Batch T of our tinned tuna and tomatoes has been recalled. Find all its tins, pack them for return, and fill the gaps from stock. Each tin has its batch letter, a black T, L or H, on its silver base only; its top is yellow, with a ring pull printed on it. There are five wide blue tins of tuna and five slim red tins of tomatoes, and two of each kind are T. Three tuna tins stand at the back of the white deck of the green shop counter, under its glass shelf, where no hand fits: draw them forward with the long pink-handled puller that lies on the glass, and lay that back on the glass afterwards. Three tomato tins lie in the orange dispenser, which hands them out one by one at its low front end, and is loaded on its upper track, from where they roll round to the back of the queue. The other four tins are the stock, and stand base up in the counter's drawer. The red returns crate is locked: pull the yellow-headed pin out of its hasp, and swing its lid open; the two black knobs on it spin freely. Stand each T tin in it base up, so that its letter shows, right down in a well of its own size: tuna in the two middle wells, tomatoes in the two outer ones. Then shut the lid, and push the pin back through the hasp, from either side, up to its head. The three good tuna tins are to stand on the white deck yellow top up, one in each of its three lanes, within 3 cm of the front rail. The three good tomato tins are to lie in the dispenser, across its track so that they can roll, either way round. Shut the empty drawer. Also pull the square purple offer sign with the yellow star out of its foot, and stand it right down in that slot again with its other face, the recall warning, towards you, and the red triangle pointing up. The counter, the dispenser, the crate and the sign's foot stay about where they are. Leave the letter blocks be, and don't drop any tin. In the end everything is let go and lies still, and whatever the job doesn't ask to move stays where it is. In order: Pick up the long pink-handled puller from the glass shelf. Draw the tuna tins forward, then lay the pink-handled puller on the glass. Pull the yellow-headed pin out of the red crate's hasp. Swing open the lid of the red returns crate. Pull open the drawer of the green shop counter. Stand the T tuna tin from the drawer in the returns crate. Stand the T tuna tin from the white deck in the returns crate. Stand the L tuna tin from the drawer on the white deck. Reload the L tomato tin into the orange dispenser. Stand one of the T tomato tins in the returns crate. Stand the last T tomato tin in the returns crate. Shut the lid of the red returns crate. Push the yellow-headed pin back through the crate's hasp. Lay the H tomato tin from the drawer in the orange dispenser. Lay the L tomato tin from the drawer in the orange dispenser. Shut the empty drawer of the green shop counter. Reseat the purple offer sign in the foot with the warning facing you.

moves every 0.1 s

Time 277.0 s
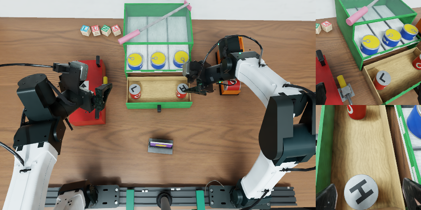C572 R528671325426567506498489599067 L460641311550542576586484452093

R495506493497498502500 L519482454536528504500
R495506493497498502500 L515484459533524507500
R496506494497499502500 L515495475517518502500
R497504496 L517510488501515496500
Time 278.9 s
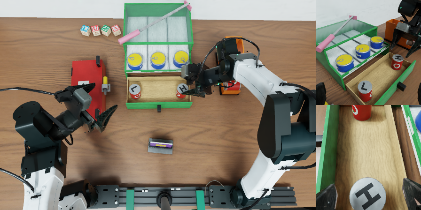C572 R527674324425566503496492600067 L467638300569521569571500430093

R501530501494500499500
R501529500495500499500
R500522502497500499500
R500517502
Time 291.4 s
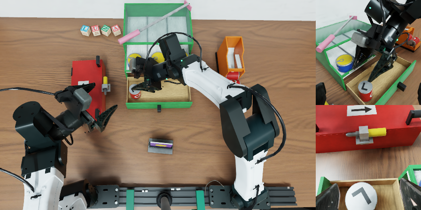C572 R480669325416555496491493599061 L467638300569521570571501430094

R497518489503493499500
R505515492497499498500
R506512494496501498500
R506512494496501498500
R506512494496501498500
R506511494496501498500
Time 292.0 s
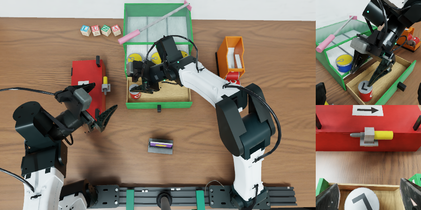C572 R479670324417555495487491599061 L467638300569521570571501430094

R506511494496501499500
R505508496
R503503499
hold
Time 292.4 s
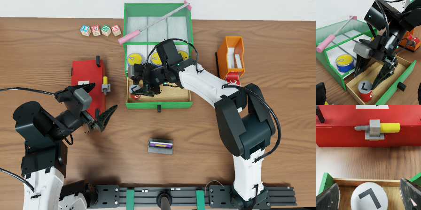C572 R480673322417556493487493599061 L467638300569521570571501430094

hold
hold
R501511501499500499500
R501524502497500498500
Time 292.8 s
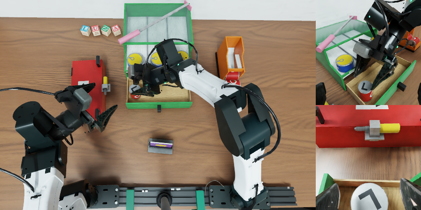C572 R480674322417555493488494599061 L467638300569521570571501430094

R502531502497500497500
R501531502497500497500
R501521503
R500516503500500499500
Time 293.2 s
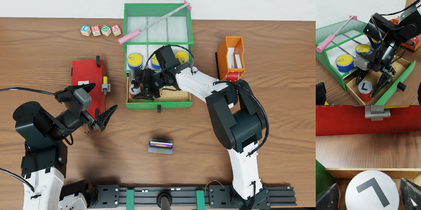C572 R480683322418557490487499599061 L467638300569521570571501430094

R501510503
R501506502
R501502503
R500501503
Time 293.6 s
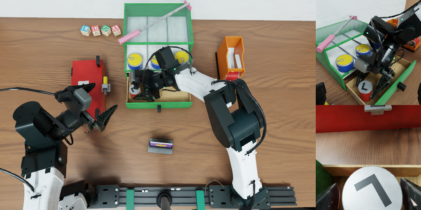C572 R480685322419557490487500599062 L467638300569521570571501430094

R500501503
R500501503
R500501503
R500500503
R500499503
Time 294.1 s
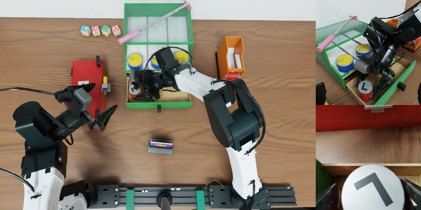C572 R480686322419557490487500599062 L467638300569521570571501430094

R500498503
R500498503
R500498503
R500498503
R500498503501501500460
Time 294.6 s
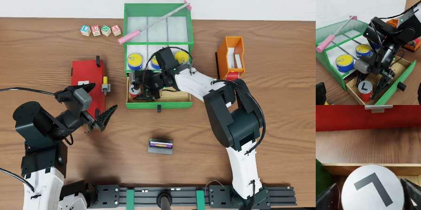C572 R480686322419557490487499599053 L467638300569521570571501430094

R500498503501501500460
R500499502500501500460
R500499501500500500460
R500499501500500500460
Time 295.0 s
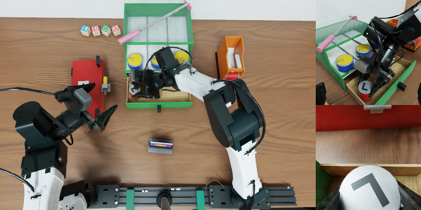C572 R480686322419557490487499599044 L467638300569521570571501430094

hold
R500473501503500502490
R500448501506500504490
R513432506506506503490
R524418514506512503490
